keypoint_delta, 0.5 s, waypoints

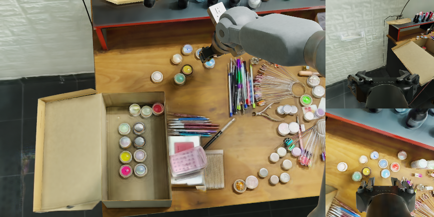R 148 1116 548, -10 97 21, 91 0 42, 48. L -561 935 101, 23 59 78, 96 1 -29, 102. Camera 1201, 0 95 32, 100 0 0

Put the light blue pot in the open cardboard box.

R506570514496499509509499500
